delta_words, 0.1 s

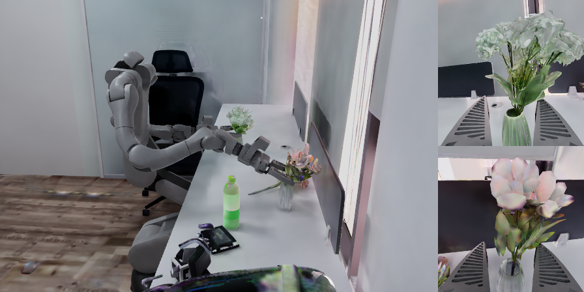R 302 663 1444, 89 40 -22, -24 0 -97, 98. L 111 669 2076, 100 0 6, 6 11 -99, 99. Camera 809, 0 34 94, 100 0 0

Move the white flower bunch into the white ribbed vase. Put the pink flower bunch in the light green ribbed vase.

R right 0 close 42 L right 0 tipaway 0 close 41
